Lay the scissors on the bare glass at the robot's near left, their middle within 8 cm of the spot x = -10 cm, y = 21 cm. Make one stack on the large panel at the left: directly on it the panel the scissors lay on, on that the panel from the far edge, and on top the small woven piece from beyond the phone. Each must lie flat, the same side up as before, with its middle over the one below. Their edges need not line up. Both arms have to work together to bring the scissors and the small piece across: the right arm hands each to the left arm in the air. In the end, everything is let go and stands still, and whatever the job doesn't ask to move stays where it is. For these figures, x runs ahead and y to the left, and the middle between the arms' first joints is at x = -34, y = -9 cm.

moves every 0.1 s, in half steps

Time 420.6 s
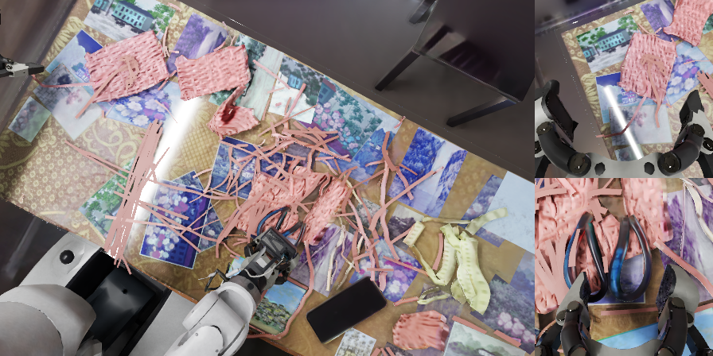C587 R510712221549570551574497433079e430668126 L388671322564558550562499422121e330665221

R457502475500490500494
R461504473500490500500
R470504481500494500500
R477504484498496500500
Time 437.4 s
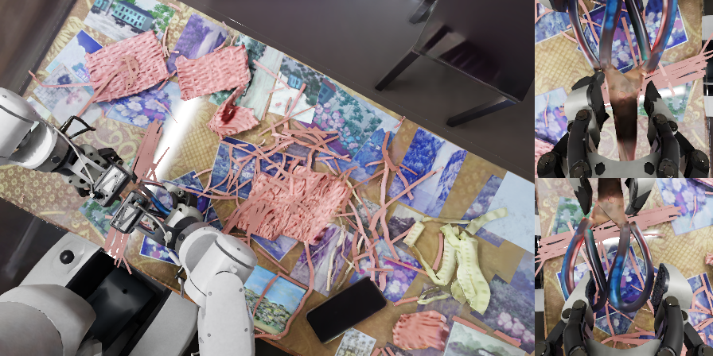C587 R446686244442569542556497583067e484651139 L429687252547582467442500419041e322638268

hold
hold
L499500496500502500485
L499500496500502500485
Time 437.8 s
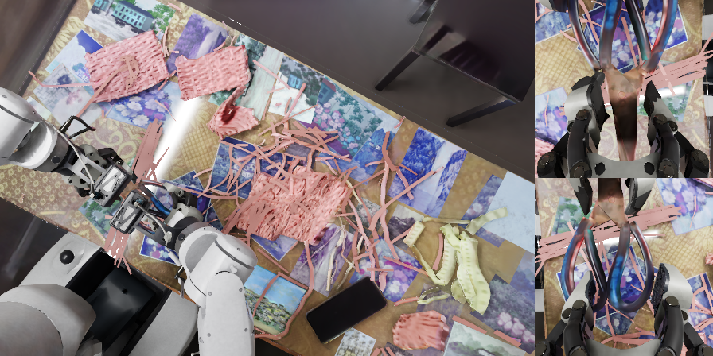C587 R446686244442569542556497583067e484651139 L429687252546582467442500419041e322638268

L500500498500502500486
hold
hold
hold
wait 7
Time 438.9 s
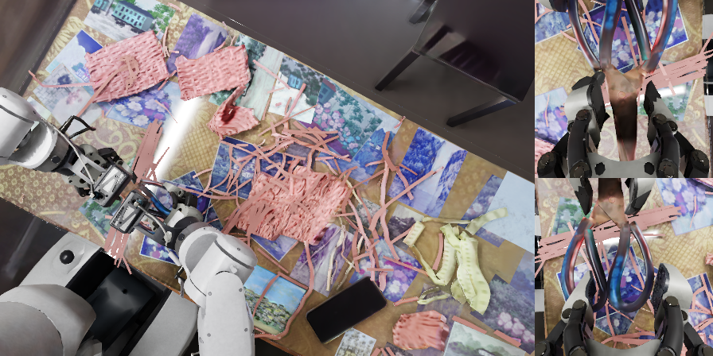C587 R446686244442569542556497583067e484650139 L429687252546582467442500419041e322638268

R502498502500500500514
R502498502500500500511
R502500502500500500509
hold
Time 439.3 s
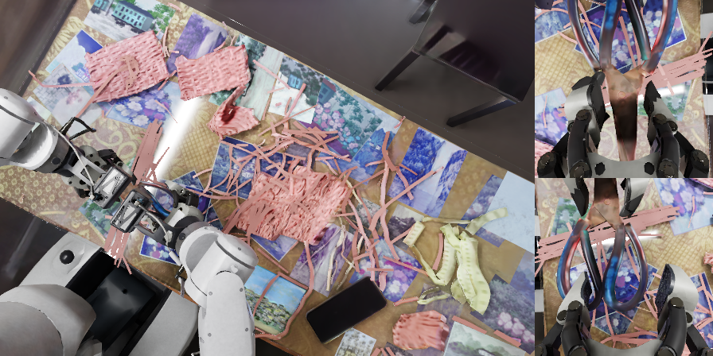C587 R447686244442569542556497583078e485650139 L429687251546582466441500419041e322638268

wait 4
R512486490
R525470479
R544458474
R552454470e545444466
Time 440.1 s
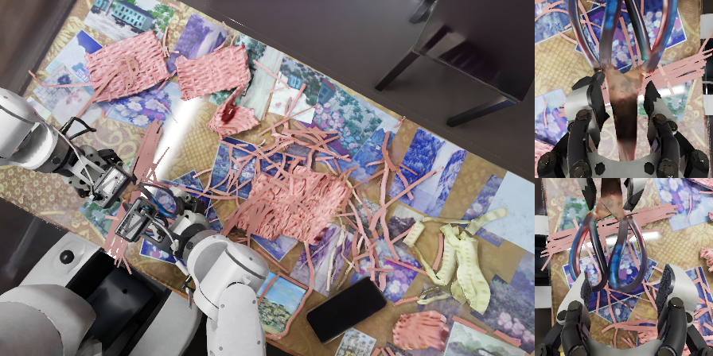C587 R451680241440568542556498583078e488646136 L429687251546582466441500419041e322638268

R541468478502502498500e537450471
R552484483501506494500 L483506505
R564494480501508494500 L467510510
R564494484501508494500 L461514509500500500490
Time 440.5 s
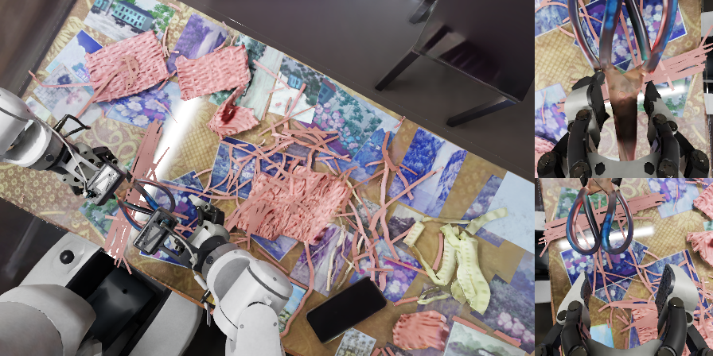C587 R460676238443569545558495581078e493639131 L426688253546582467441500419041e319637268

R567508488501508494494 L451518511
R568518492501510494494e513476481 L435522514498500498490
R576522492501512494500e513474481 L426526517e432462494
R550516493499506496500 L451518511e458468502
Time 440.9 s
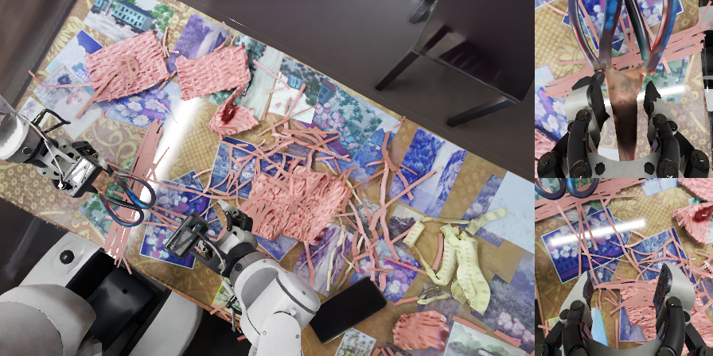C587 R475678236449571549563492577072e495635127 L414691256548581466442501419041e307632266

R548514495499506496500 L451520509498502500490
R557514498501508494500 L441520511
R570518496503512493500e510478488 L424528520
R550514493501508496500e510476490 L447518512
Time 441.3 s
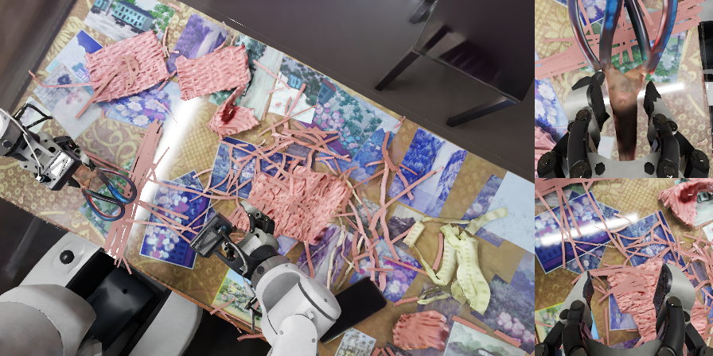C587 R485681236454572553567488574072e496633126 L404695259548580465441500419041e299626265

R554514492499508494493 L447518510
R560514495501508494493 L439520511498502498490
R572518495501510494495 L426528517e460448493
R550514495501508496500 L446522514e476458500
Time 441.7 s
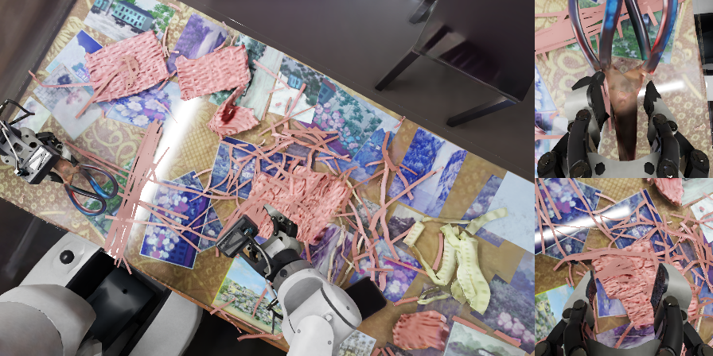C587 R496684235460573556570485570066e497630125 L393698261549579464440500420041e292619263

R552514495501508496500 L449522511
R562518495501508494500 L447522512498500500490
R576522491501512492500 L434530516
R546510494501508496500 L457522508
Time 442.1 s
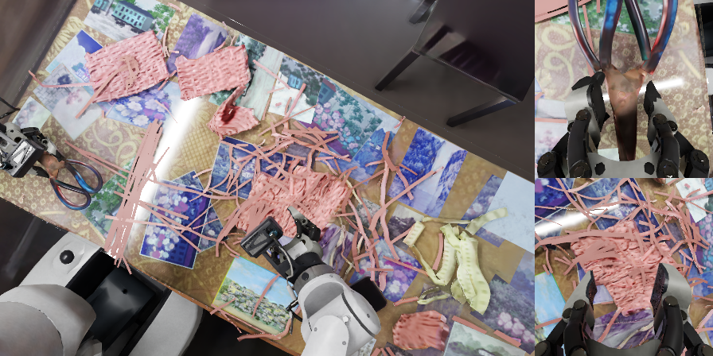C587 R508687235466573559574481565066e498629126 L383702264549579463440500420041e288614262

R546512496501506496492e511482504 L462520505
R560516495501508496492e512480508 L460522505
R579520490501512492495 L447530512
R550510495501508496500 L466520504
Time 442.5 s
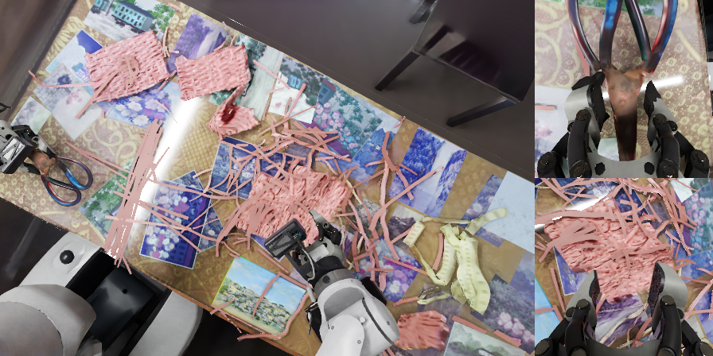C587 R518690234472574561576478561059e499627127 L377705266549579463440500420041e287611262

R544512498501506496500 L464522504
R557514500503508495500e509490517 L459526507
R574518495501512494500e510486521 L447534510
R548512493499506494500 L466522504
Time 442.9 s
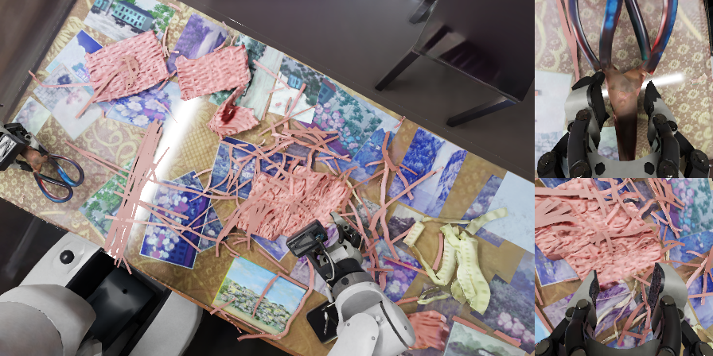C587 R530693233478574564579475556059e500626130 L370709268549579463440500420041e286610261

R546510498501506496493 L472516503e501488504
R557516500503508495493 L472516503e501488504
R574520495503512493495 L463522509
R544512498501506496500e508488521 L477514506
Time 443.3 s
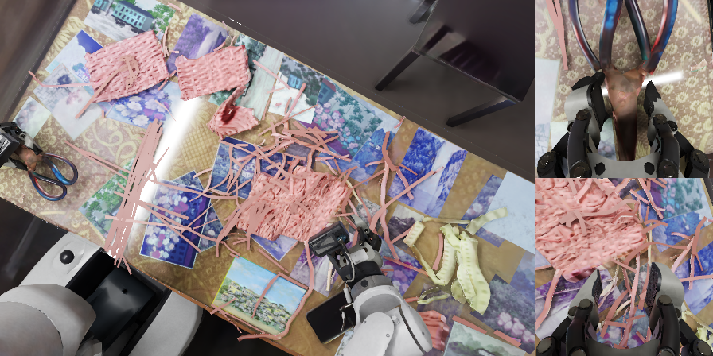C587 R541696232484573566581471551052e501626134 L365712269549579463440500420041e286608261

R524524500500504498500e506490523 L488506500
R522536500 L495502497
R526540495500504498500 L495504497
R518532501 L497504496
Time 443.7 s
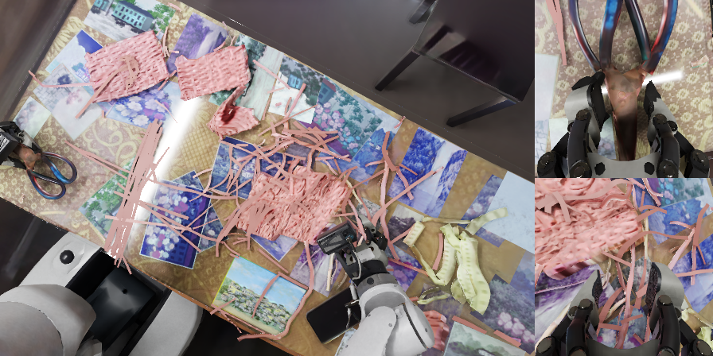C587 R546702232487573567582470549052e501626139 L364712269549579463440500420041e286608261

R512524500 L497504494
R506522501 L497502496
R502518502
R498518500e503494508
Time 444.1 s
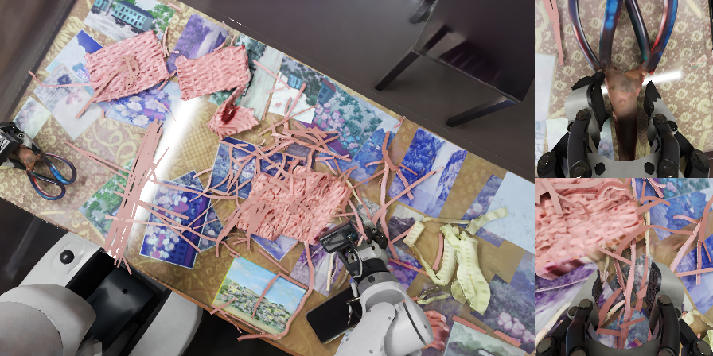C587 R547706232487573567582470549052e501628142 L364713269549579463440500420041e286608261

R498516500e503492506
R500516498
R502514500
R500512500
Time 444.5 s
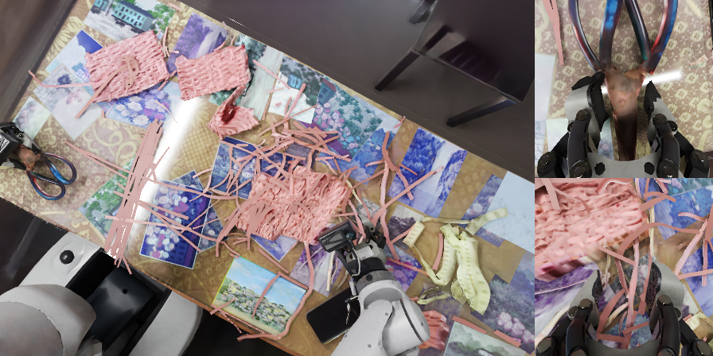C587 R547708232487573567582470549052e501627144 L364713269549579463440499420041e286608261

R500508500
hold
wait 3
L500506500
L500512500
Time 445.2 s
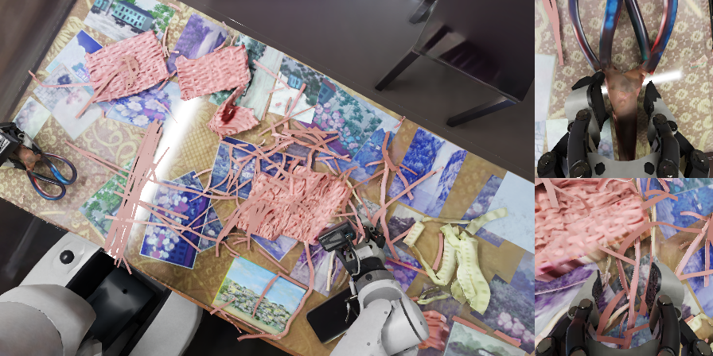C587 R547709232487573567582470549052e501628145 L364713269549579463440499420041e286609261

L500514500
L500512500
L500508500
L500508500
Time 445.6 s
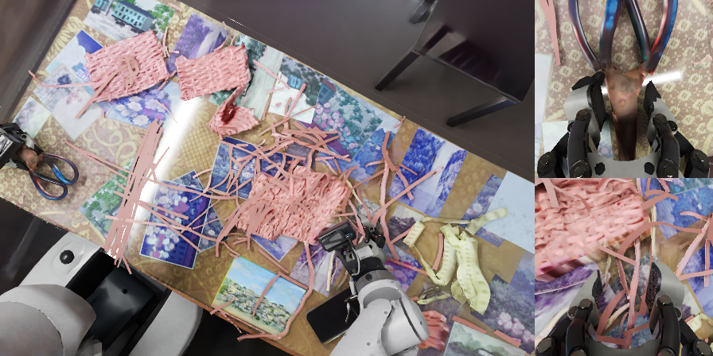C587 R547709232487573567582470549052e501628145 L364715269549579463440499420041e286610261

L500500500
hold
hold
hold
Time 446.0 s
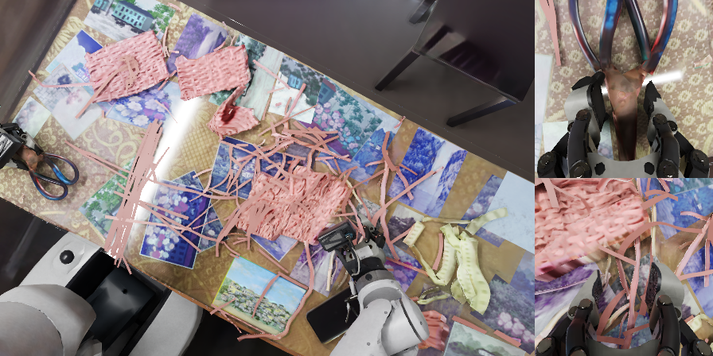C587 R547709232487573567582470549052e501628145 L364715269549579463440500420041e286610261

L500500500500500500514
L500498500500500500511
L500494500500500500521
L500492502500500500514
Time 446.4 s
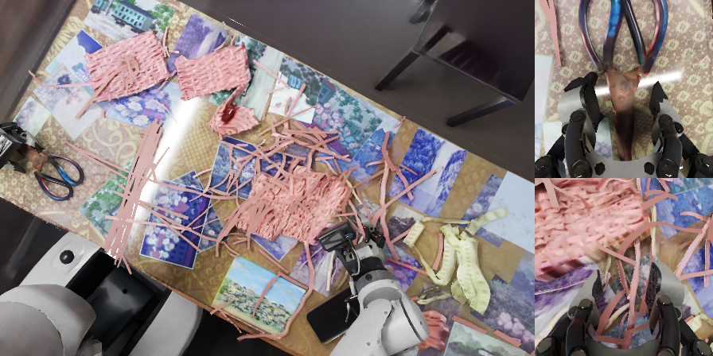C587 R547709232487573567582470549052e501628145 L364714269549579463440499420059e286609261

L500476502500500500509
L501460504
L501470506
L503488504
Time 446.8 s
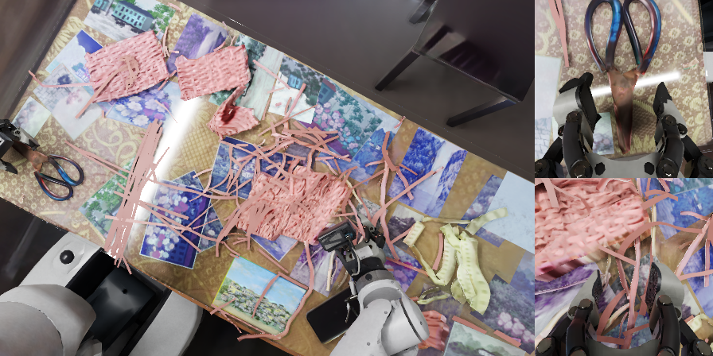C587 R547709232487573567582470549052e501628145 L364709269549579463440499420063e285606261

hold
hold
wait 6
L514484499
L528468499
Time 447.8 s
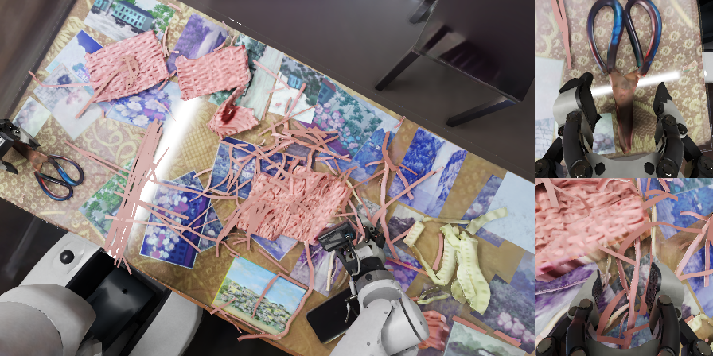C587 R547709232487573567582470549052e501628145 L365708269548579463440499420063e285605261

L556442496
L570428494
L578440494503498495500
L577462496505496495500
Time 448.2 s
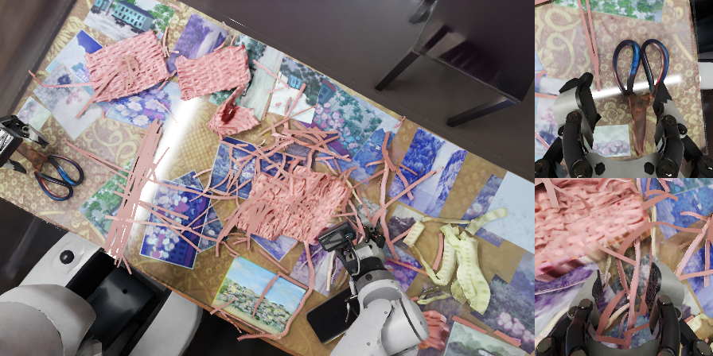C587 R547709232487573567582470549052e501628145 L379696268549580465442500419063e286605263

L574472493503494495500
L548480495
L548492495504496497500
L562502497506492497500
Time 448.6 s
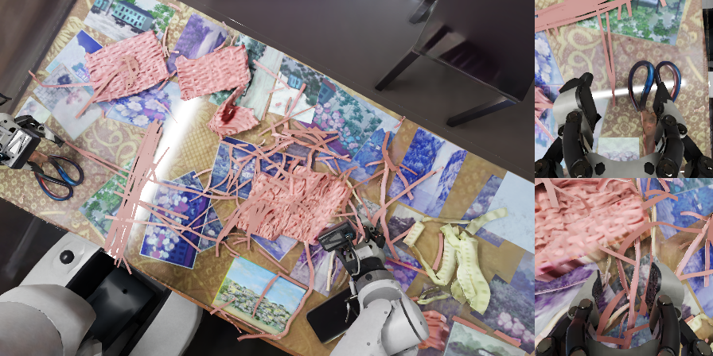C587 R547709232487573567582470549052e501628145 L388693268551580469445503416063e288609264

L579498490505492493500
L550498493501496496500
L549500491502496498496
L560504497506490497500
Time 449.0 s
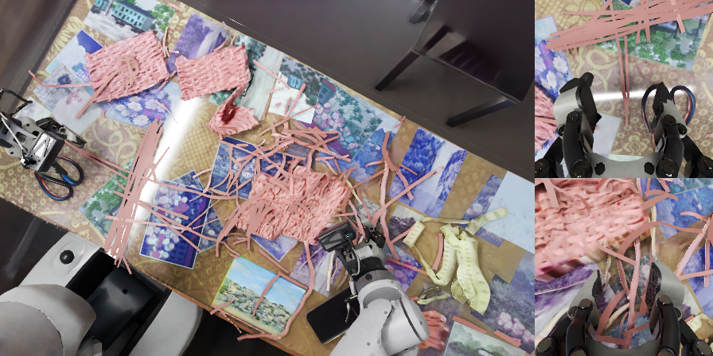C587 R547709232487573567582470549052e501628145 L401693268556579475451508413062e294618266

L576502491505490495500
L549500491
L551500491502496498500
L561504499506490497500
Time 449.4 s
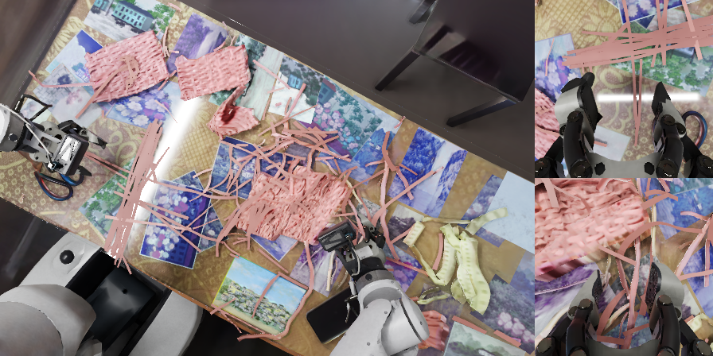C587 R547709232487573567582470549052e501628145 L413694267558579482456512411060e301625267

L576502492505490495500
L548502493
L550502493502496498500
L561506499506492497500
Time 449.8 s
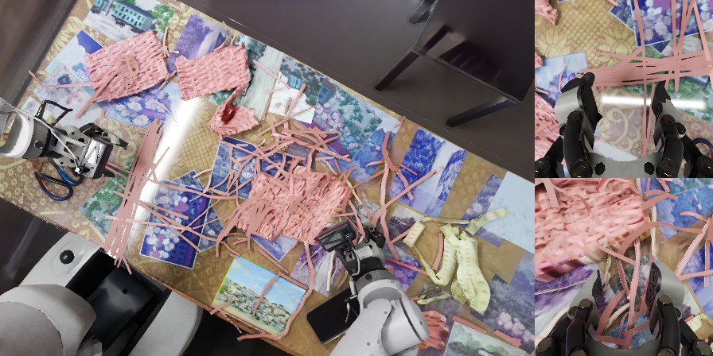C587 R547709232487573567582470549052e501628145 L425694267561578487461515409060e309632268

L576502492505490495500
L548502493502494498500
L548502493502496498494
L561506499506492497494
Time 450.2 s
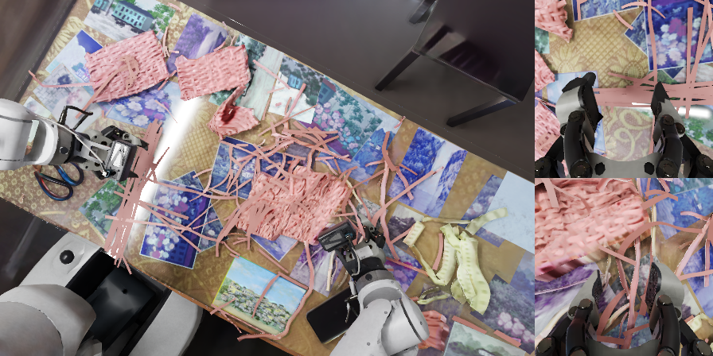C587 R547709232487573567582470549052e501628145 L436694267563577493467519407057e318638267

L577504490506490497500
L549504491504494497500
L550502493504496497500
L561504499506492497500
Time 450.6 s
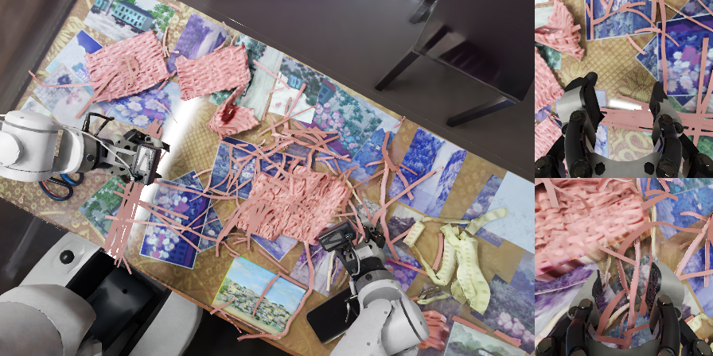C587 R547709232487573567582470549052e501628145 L448695266565576500473523407055e328642266

L576502492506490497500
L548504493502494498500e544522482
L548502493502496498500e545520480
L560506497504490497500
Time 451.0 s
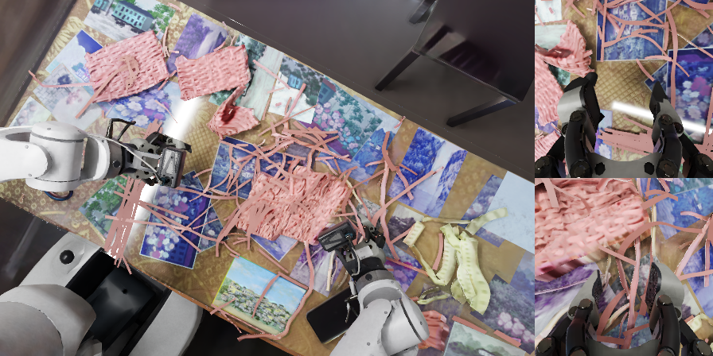C587 R547709232487573567582470549052e501628145 L459695266566575506479526406055e338646263

L576504491506490497500
L547504492504494499500
L546510494504496499495
L559520498504494499495
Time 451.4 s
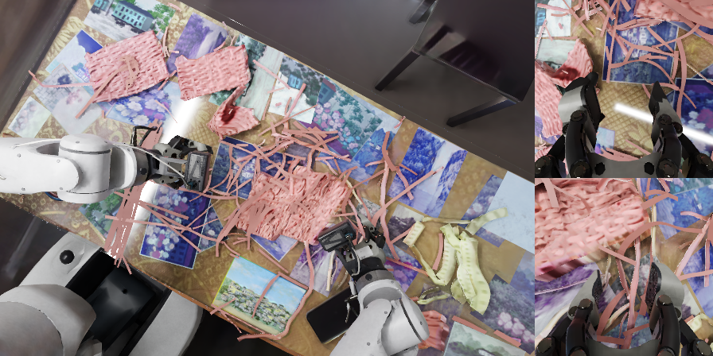C587 R547709232487573567582470549052e501628145 L470696265567574512484530406052e349648260

L574522491504494497500
L546514494
L535522494
L538532495
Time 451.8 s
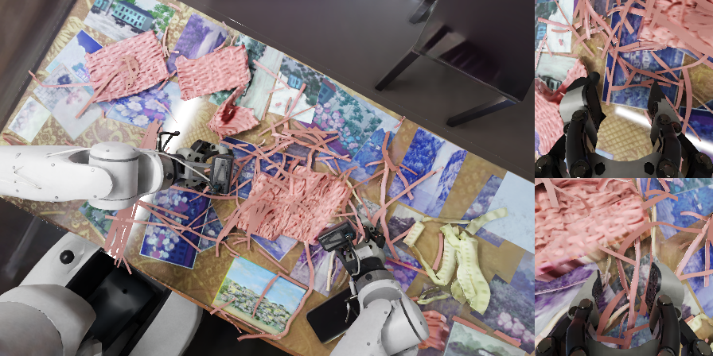C587 R547709232487573567582470549052e501628145 L479699265567573515487531406051e358648257

L537532491
L530526495
L526520497
L514512498
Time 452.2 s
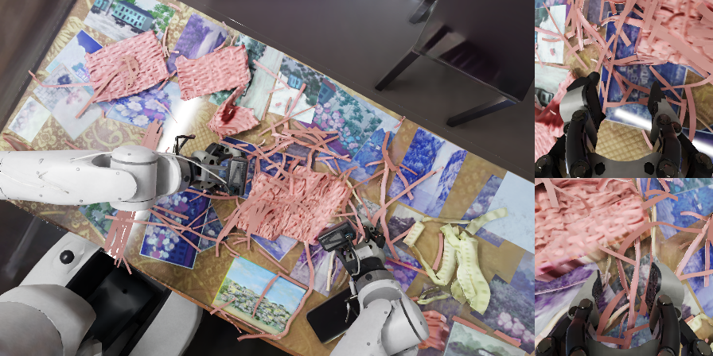C587 R547709232487573567582470549052e501628145 L486705264567573515487531406051e366647253

L511510496
L511512496
L513512496
L511512496
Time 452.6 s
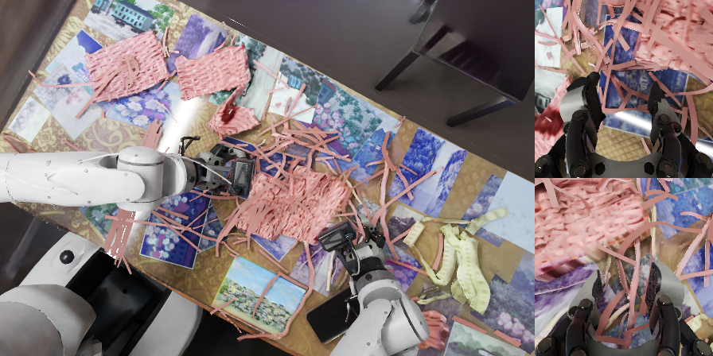C587 R547709232487573567582470549052e501628145 L488707264567573515487531406051e368647252

L511512496
L511512496
L509508496
L506504497
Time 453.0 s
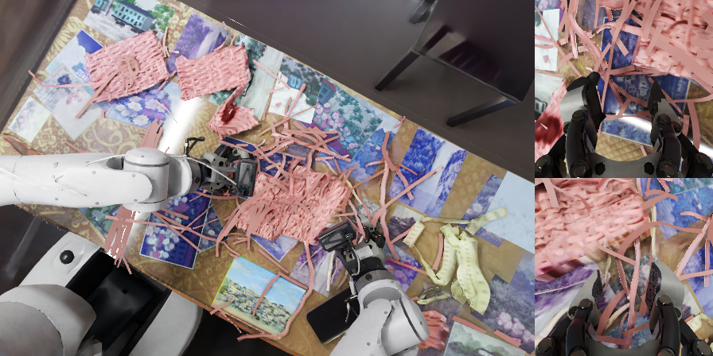C587 R547709232487573567582470549052e501628145 L490709264567573515487531406051e370646251

L504502497
hold
hold
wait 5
R495512497500498498500 L500510498
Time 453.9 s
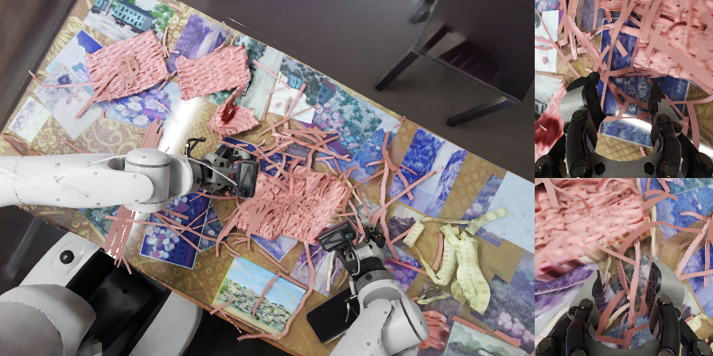C587 R547709232487573567582469549052e501628145 L490709263567573515487531406051e371646251

R492524491500494498500 L499520496500504500500
R490530488498492500500 L497522496
R492526489498494500500 L495520497500502500500
R493514497 L499514494
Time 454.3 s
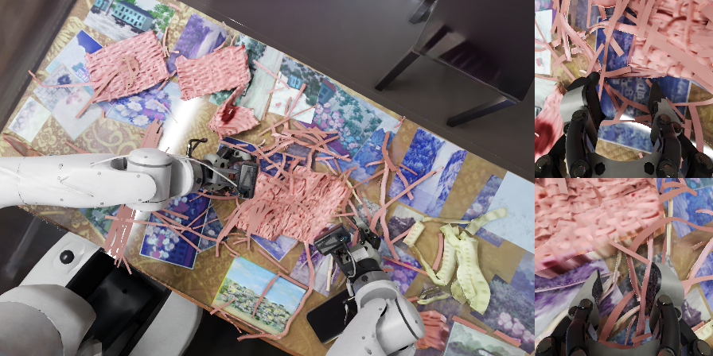C587 R546714231484574566579469553052e500629147 L490712263568572513485532406051e371646250

R494508501 L501512494
R489506506 L509506492
R483502509 L513504492
R481500509 L515500491
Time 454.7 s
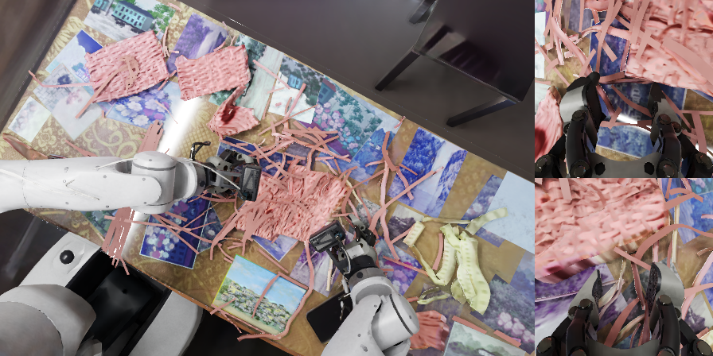C587 R544715232484574566579469553052e500630147 L492713262568572513485531406051e373646249

R487500506 L515500491
R485500507 L515496491
R481500509 L514492489
R481500509e504492499 L510492488
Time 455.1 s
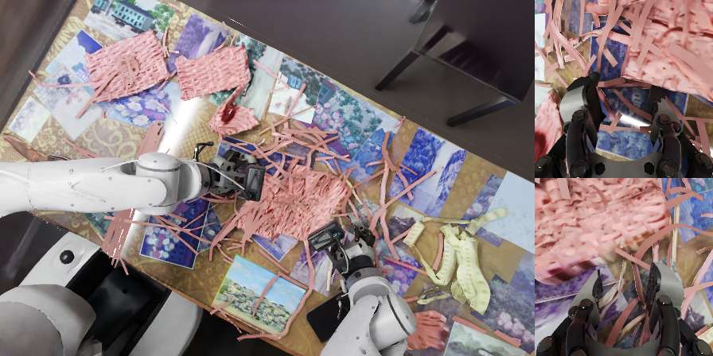C587 R544715232486574565579469552051e500629145 L493714262567573514485532406050e375645248

R483498509e505492503 L508492488
R479482506 L506474487
R477462506 L501456486
R477450508505498503500 L501446486
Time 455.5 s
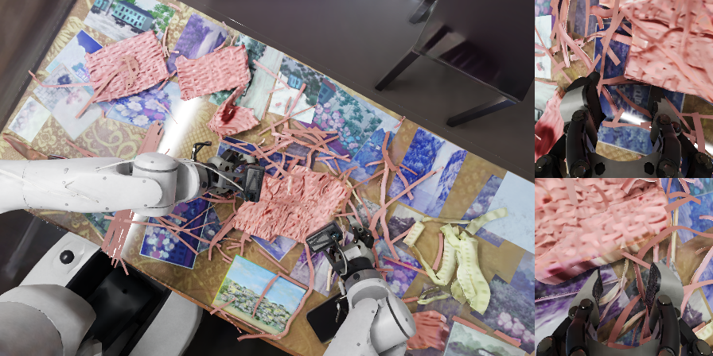C587 R542711231487575565579469552051e501626141 L492710261566574515485532407050e374645249

R477448510505498503500 L501446486
R479466510503496504500 L503466485
R484482511503496504500 L508482486
R484494511503496504500 L506492487
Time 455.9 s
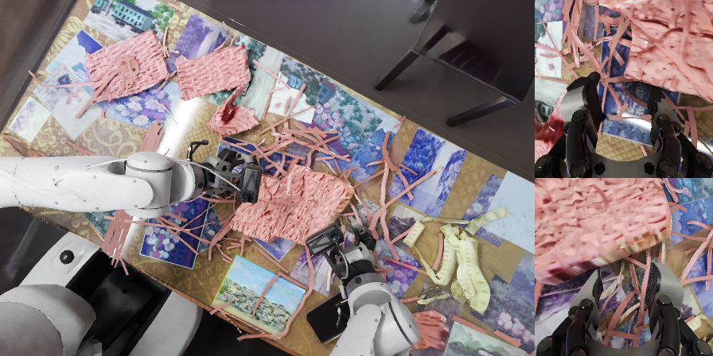C587 R542707231487575565579469552051e502624137 L492705261567573515485532407050e372645251

R484494511503496504500 L506494489
R484494511 L506494489
R484496511 L506492489
R484496511 L508492486
R484496511 L508492486
R468478516 L494476491
R455462520 L481458495
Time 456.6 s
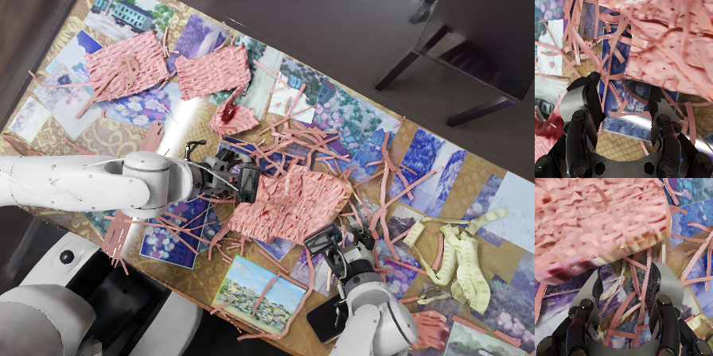C587 R541706231487575565579469552051e502624136 L491704261566573514485532406050e371645252

R430438531505496503500 L456438506
R411428536505496503500 L437426511
R406444543505496505500 L435444522
R412468544505496503500 L441466523
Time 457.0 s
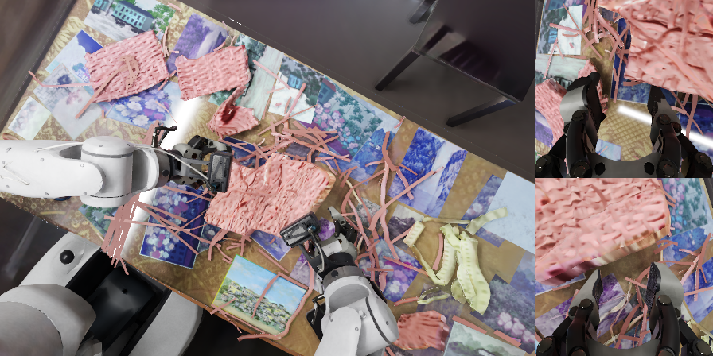C587 R528694237488574566580468551051e503620129 L477693267567573514485532406050e357646259

R412482544503494504500 L441480525
R434486530503494506500 L465484510
R435488534503494506500 L466488514
R426490542 L454488516
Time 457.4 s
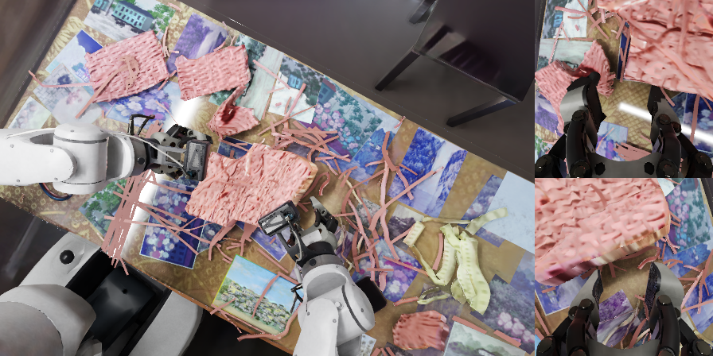C587 R518693243487574566580468552051e502620130 L468691272567573514485532406050e347646262

R410488551503494504500 L441488531e438504505
R433492534503496504500 L464490517e461506497
R433492532503496506500 L464490517
R424492538501496506500 L453488519
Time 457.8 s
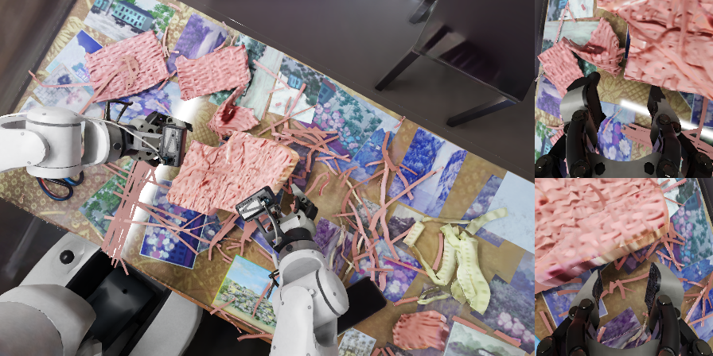C587 R510692248488574566580468551051e502622132 L459690277567573514485532406050e339646263

R409488547503494504500 L441488531
R431490535503494504500 L464492517
R433492534503494506500 L464492517
R426494542501496504500 L455490518
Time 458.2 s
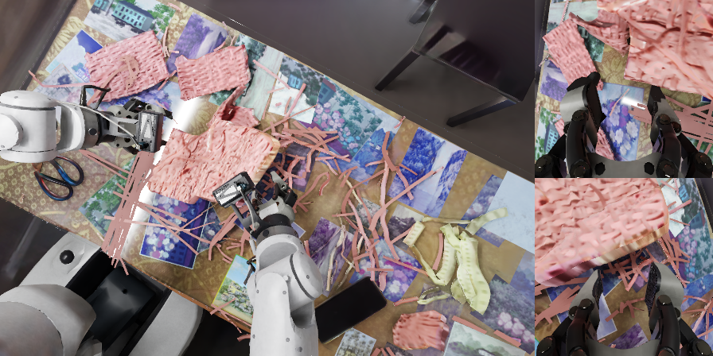C587 R499691255488574566580468551051e502624137 L448689284567573514485532406050e328643265

R409492549503494504500 L441492533
R431490535503494504500 L465494519
R435492534503494504500e489526528 L467494518e468496493
R430494543503494504500e485530539 L459494522e460492493
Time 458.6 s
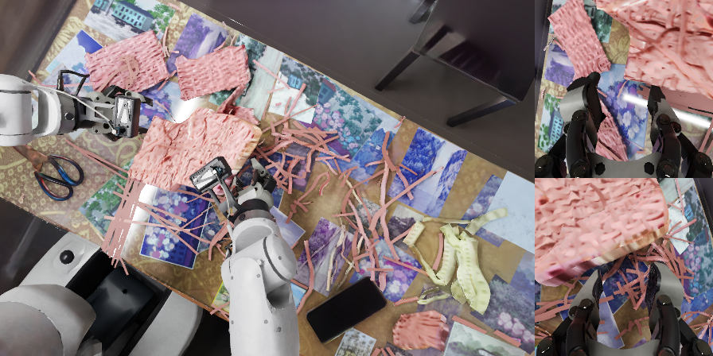C587 R491691260488575565579468552051e501627142 L440689289567573514484532407050e320641265

R412496554503494506500 L446496536
R436496538501494506500 L467496518
R438498538503494504500 L467496520
R433498545 L461498523497500496500
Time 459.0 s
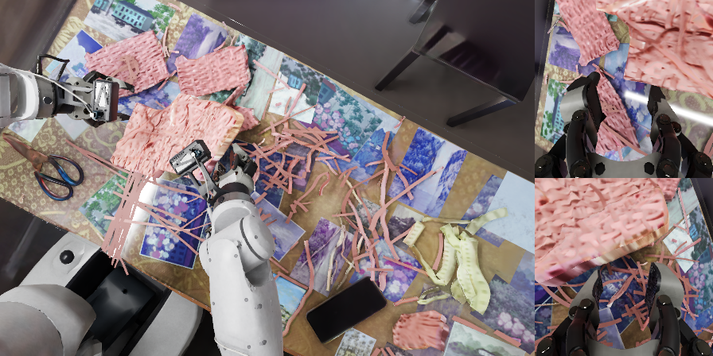C587 R480692269487574566579468552051e498631150 L429689297567573514485532406050e312637265

R416498554503494504500 L448500540
R438496540501494504500 L469500520
R440498541501494504500 L469502522
R436500550503494504500 L464504527
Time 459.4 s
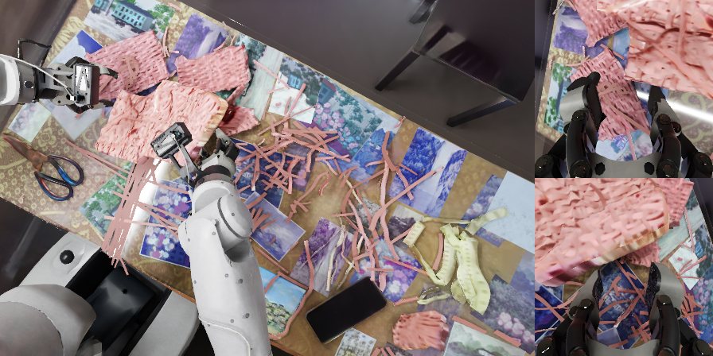C587 R471693277486575565579469553051e495634158 L420690305567573515486532406050e306633265

R421502559503492504500 L451506543498498498500
R440498541503494504500 L470502526
R442498541503494504500e469520540 L472504523e486498492
R438502550503494504500e462520549 L466506528497500496500e486498490
